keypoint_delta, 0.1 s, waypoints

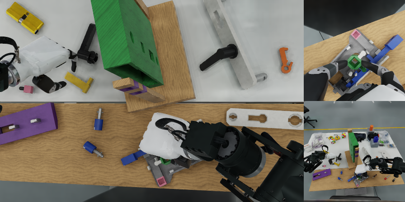R -138 790 -54, -6 93 -37, -93 8 35, 23, tips -3 114 204, -4 158 210, -13 120 143, -34 125 144, -52 130 146. L -377 831 133, 13 95 -27, 53 17 83, 31, tips 11 109 206, 12 161 211, 20 119 144, 41 125 145, 59 131 146. Camera 859, -21 97 8, 98 21 0

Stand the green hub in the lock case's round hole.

R500513498479504512523500495t500499500i500500500 L500499500497500496501502504t500499500i500500500m500500500
